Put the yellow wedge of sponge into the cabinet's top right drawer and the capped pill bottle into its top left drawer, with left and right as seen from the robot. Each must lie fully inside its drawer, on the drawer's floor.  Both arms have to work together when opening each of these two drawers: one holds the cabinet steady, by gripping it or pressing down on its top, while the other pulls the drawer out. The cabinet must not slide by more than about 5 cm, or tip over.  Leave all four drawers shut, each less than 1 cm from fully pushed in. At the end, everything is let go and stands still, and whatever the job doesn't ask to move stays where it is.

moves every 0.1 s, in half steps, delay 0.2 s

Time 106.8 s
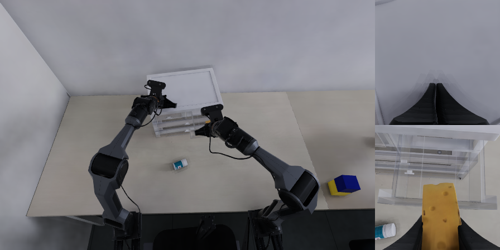C558 R530689366491585551598499519024 L477695408522569569595499470000

R494502544497502500490 L500514497
R496504542 L500514497
R498504536499502502490 L500514497
R498502529 L500514497
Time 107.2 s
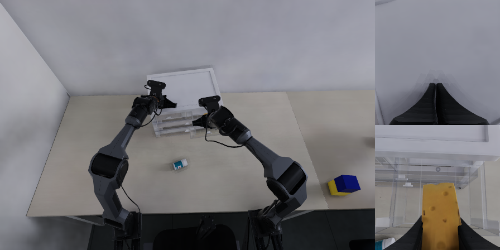C558 R528689375492586551599499517024 L477695408522569569595499470000

R499500524 L500514497
R499500522499502502490 L498514496
R500500520 L500514497
R498500519 L500514497
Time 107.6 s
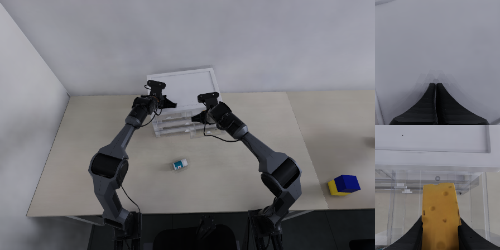C558 R528690379492586550599499516024 L477695408522569569595499470000

R498500519 L500514497
R500498513 L498514496
R503498510 L500514497
R502498504 L500514497
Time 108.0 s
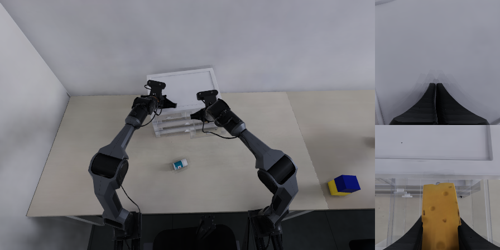C558 R527690382493586550599500515024 L477695408522569569595499470000

R503498502 L500514497
R503498502 L500514497
R502498501 L500514497
L500514497
L498514496
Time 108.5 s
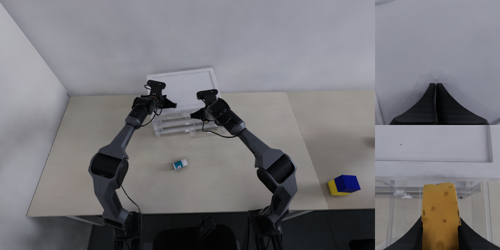C558 R527691383493586550599500515024 L477695408522569569595499470000

L500514497
L500514497
L500514497
L500514497
L500514497
L498514496
R500526503493500500490 L500514497
R500552507486500499490 L500514497
R500568510482500497490 L498514496
R498570509482500497490 L498514496
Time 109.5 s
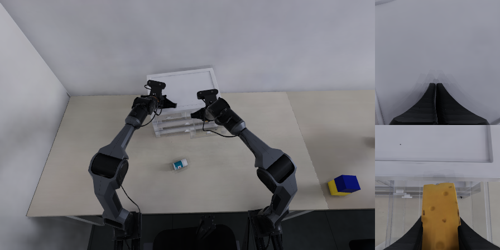C558 R527692383492587548599500515024 L477695408522569569595499470000

R498558506487500497490 L500514497
R498538503491500498490 L500514497
R499530502493500500490 L500514497
R498530503494500501490 L498514496
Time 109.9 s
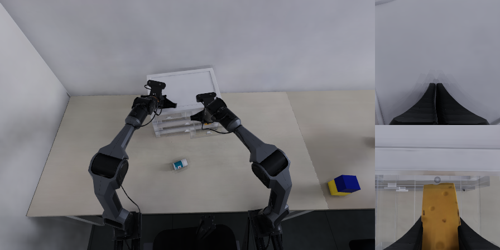C558 R527701384494591540599500515024 L477695408522569569595499470000

R499530504494500501490 L498514496
R499528504496498499490 L500514497
R498528503496498499490 L500514497
R498528503496498499490 L498514496
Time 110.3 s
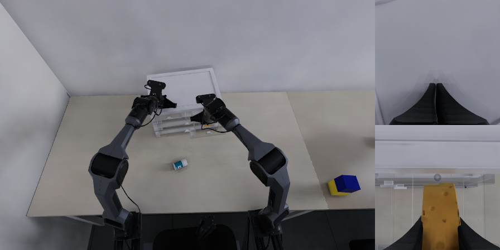C558 R527705385494593537599500514024 L477695408522569569595499470000

R498526503494500501490 L500514497
R498524503 L500514497
R498516503 L500514497
R498510503 L500514497
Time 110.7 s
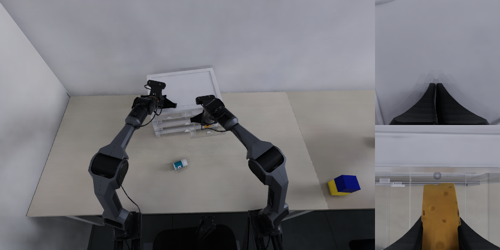C558 R527708385495594534599500514024 L477695408522569569595499470000

R498508503 L500514497
R498506503 L500514497
R496506502 L498514496
R496508502 L498514496
R496506502 L500514497
R499506502 L500514497
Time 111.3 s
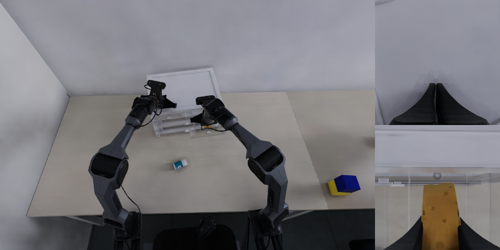C558 R527709385495594534599500514024 L477695408522569569595499470000

L500514497
L500514497
L500514497
L500514497
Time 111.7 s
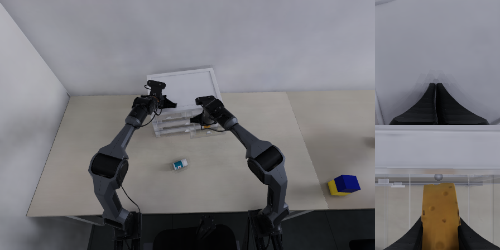C558 R527710385494594534599501515024 L477695408522569569595499470000

L498514496
R500500500500500500529 L500514497
R500500500500500500529 L500514497
R500500500500500500523 L500514497
L500514497
L500514497
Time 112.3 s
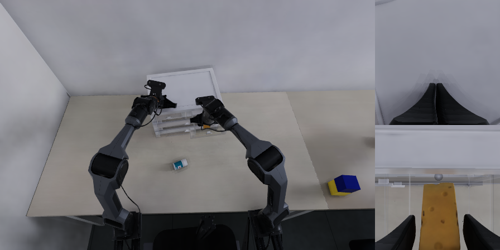C558 R527710385494594534599501515049 L477695408522569569595499470000

L498514496
L500514497
R500462493512500501500 L500514497
R503424487522500501500 L500514497
R504400475532500504500 L500514497
R502390464536500505500 L500514497
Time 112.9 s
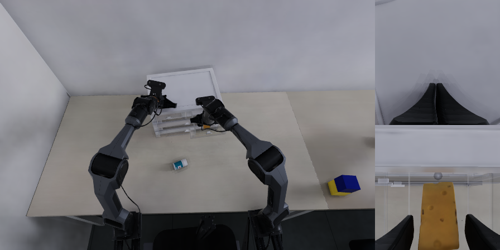C558 R528709385494593535599500515051 L477695408522569569595499470000

R505424444534500506500 L500514497
R509458429529500505500 L500514497
R511478423528500503500 L498514496
R509502426525502504500 L500514497
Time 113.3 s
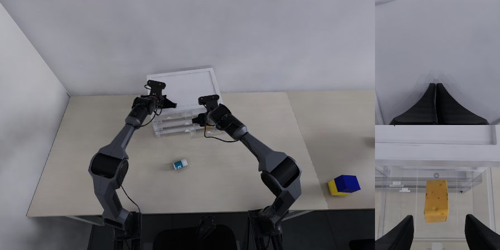C558 R529695378492586551599500515051 L477695408522569569595499470000

R508516430525502504500 L500514497
R506516452519502505500 L500514497
R503534477512500504500 L500514497
R498550496508500503500 L498514496
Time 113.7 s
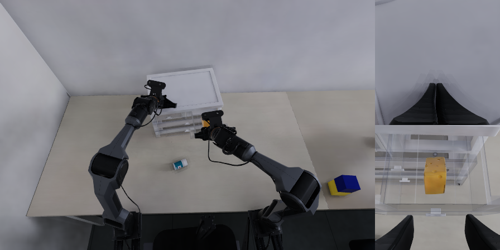C558 R531697365492579560599499515051 L477695408522569569595499470000

R496560502506500502500 L500514497
R494548521 L500514497
R490534540 L498514496
R486516557 L500514497
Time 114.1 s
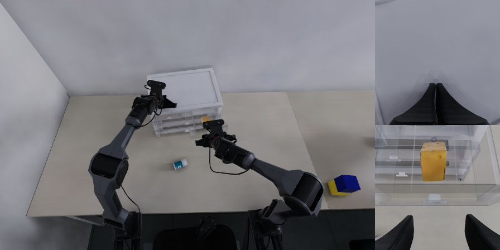C558 R531705363491577563599500514051 L477695408522569569595499470000

R488502571 L500514497
R486490585 L498514496
R483490591 L500514497
R486490565 L500514497
